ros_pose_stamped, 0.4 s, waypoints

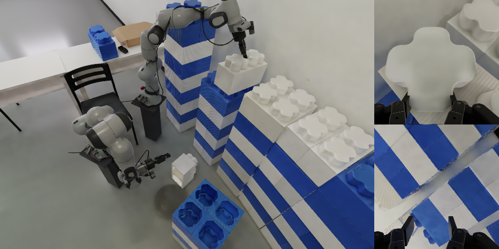R 432 -162 623, 57 81 9, -47 42 -77, 54. L 662 447 1164, 51 7 -86, 27 -96 9, 54. Camera 830 -780 1866, -26 58 -77, 89 46 5
right_pose: {position: {x: 0.4317, y: -0.1621, z: 0.6234}, orientation: {x: -0.538, y: 0.406, z: 0.024, w: 0.738}}
right_gripper: {position: 0.0544}
left_pose: {position: {x: 0.6616, y: 0.4468, z: 1.1642}, orientation: {x: 0.952, y: 0.144, z: 0.269, w: 0.004}}
left_gripper: {position: 0.0543}

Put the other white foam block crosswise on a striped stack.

right_pose: {position: {x: 0.4074, y: -0.1799, z: 0.5034}, orientation: {x: -0.545, y: 0.529, z: 0.144, w: 0.635}}
right_gripper: {position: 0.0545}
left_pose: {position: {x: 0.6646, y: 0.4638, z: 1.1672}, orientation: {x: 0.953, y: 0.132, z: 0.274, w: -0.021}}
left_gripper: {position: 0.0145}
